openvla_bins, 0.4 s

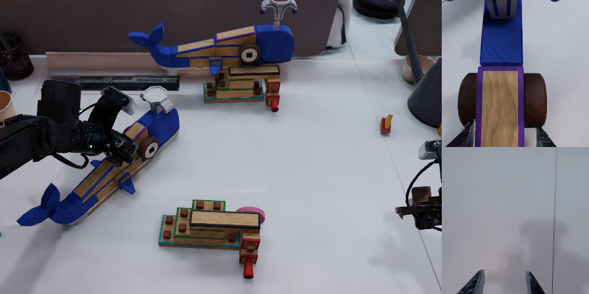R 334 94 630, -7 8 99, 100 -7 7, 30. L -197 -11 799, 44 4 90, 78 49 -40, 45. Camera 707, 1 -64 -77

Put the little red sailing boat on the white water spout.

128 128 128 128 128 128 86 128 128 129 128 128 127 52
